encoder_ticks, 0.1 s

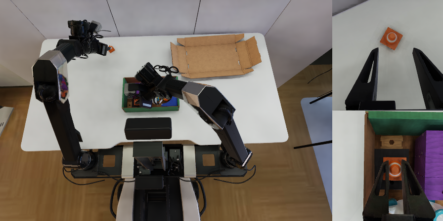R joints 52 126 -89 21 25 -33, 248 89 62, -1 62 -78, 100 2 1, 17. L joints -4 130 -97 18 -13 14, 529 257 68, 60 -26 -76, -39 -92 0, 44. Camera -48 -36 820, 31 0 -95, -1 -100 0
2636,3477,1041,2285,2329,1669,17,2003,3522,949,2249,1899,2209,44

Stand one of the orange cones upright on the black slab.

2637,3485,1056,2267,2328,1673,0,2003,3522,949,2249,1899,2209,45
